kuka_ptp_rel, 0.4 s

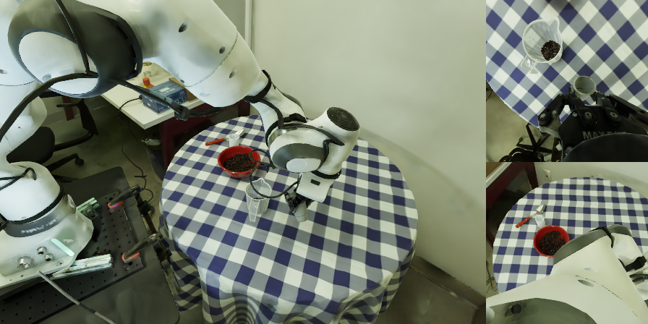R joints -40 43 16 -100 -2 139 75, 596 -247 80, 2 19 -98, 98 -18 -1, 41. Camera 194 -562 672, 41 64 -65, 84 -54 0

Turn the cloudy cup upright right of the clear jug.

PTP_REL {A1 -11.12, A2 6.34, A3 6.13, A4 6.73, A5 8.27, A6 -12.33, A7 -13.37}
GRIP(1.1)
